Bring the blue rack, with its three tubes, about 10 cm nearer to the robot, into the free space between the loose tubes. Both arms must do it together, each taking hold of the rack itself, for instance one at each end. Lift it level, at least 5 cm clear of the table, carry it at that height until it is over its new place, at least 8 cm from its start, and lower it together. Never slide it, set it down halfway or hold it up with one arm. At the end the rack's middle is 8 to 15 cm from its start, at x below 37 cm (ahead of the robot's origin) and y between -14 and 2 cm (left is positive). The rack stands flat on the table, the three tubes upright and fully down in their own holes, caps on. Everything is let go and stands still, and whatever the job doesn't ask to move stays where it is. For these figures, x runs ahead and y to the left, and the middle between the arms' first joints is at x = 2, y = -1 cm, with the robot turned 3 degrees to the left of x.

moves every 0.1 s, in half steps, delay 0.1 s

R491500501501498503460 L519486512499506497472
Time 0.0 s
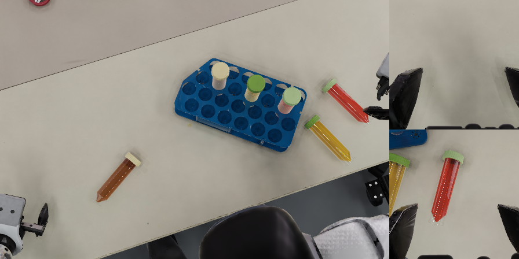C577 R588722317457587526552501585083e597682261 L417735269501568573596520480083e450697201

R485500500500498504460 L538474523499510497472
R476500501501496507460 L558468533497516497484
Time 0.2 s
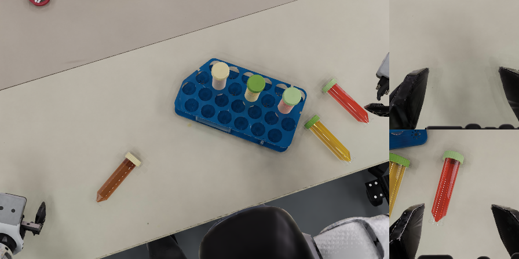C577 R587722317457586525552501586050e597683261 L420733270503569573595520477057e450697202

R471500501503496508472 L570468540498518495500
R471500501503496508485e503494497 L563476535496516494500
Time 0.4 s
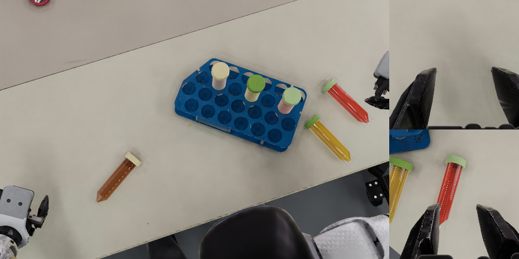C577 R585722317454585525551502586027e597683261 L425730274507569572594519472055e449696202

R471498501503496508495e503490497 L566480534497514492500
R472500499501494509500 L569484536495516491500
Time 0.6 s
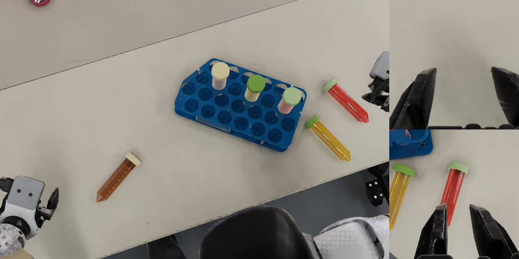C577 R583722318453584526550501586023e597683261 L429728276511569572593518468055e449696203

R470498500502494510500 L572484539496516494500
R471498501503494508500 L573488538494516493500
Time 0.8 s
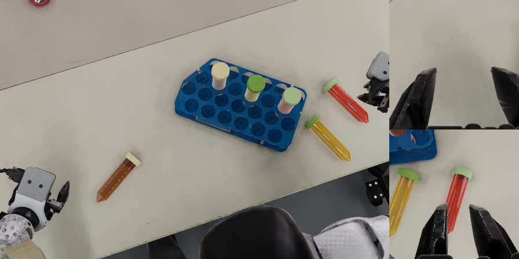C577 R581722318450583525549502587022e597682261 L437726281517569571591516462055e448696206

R470500500503494508500 L575490538494516493500
R470500500503496508500 L575492538494516493500
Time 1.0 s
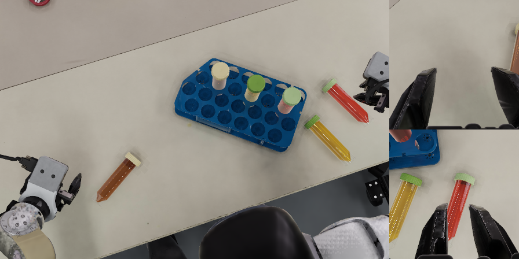C577 R578722318448582525547502588022e597683261 L443724285521569569589515457055e447696210

R470500500501496509500 L576498536494518493500
R470500500501496509500 L576502536494518493500
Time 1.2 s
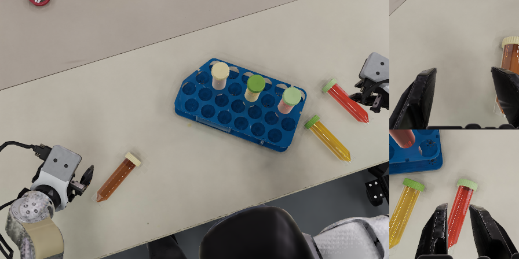C577 R576722318446580525546503589022e597683261 L450723288526569567587513453055e446696214

R471500501502496510500 L576502536494516493500
R470502498503494508500 L576502536492516492500
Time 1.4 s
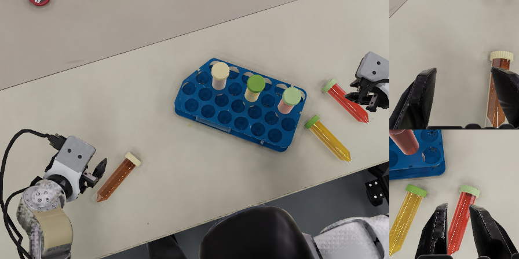C577 R574722318445579525545503589022e597684261 L455722291530569566585512449055e446696217

R470502500503494508500e499500502 L576502536492518494500
R469502502503494508500e498500504 L575504538493518495500
